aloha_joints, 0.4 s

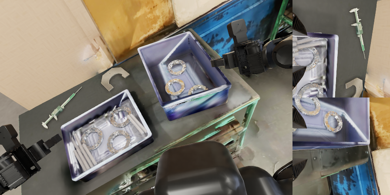R joints 36 -115 -44 -116 -140 26 -34, 541 -235 197, 68 20 -70, 15 -98 -14, 55. L joints 58 70 95 -112 155 69 64, 361 491 232, 65 3 -76, 24 -95 17, 55. Camera -3 -1 875, 56 12 -82, -16 -95 -25
[1.018, 1.223, 1.650, -1.959, 2.698, 1.197, 1.118, 0.58, 0.622, -2.015, -0.766, -2.029, -2.436, 0.462, -0.598, 0.58]

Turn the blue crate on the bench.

[1.012, 1.530, 1.529, -1.873, 2.728, 0.987, 1.088, 0.59, 0.622, -2.015, -0.766, -2.029, -2.436, 0.461, -0.598, 0.59]
